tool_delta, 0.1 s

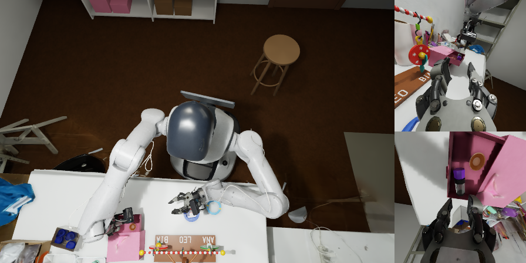R -412 1179 -86, 0 100 -1, 27 -1 -96, 37. L -127 1147 -9, -91 -19 -37, -32 -27 91, 38. Camera 1340, 0 95 32, 100 0 0

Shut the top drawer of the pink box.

R500500500500500500501 L500500500500500500501
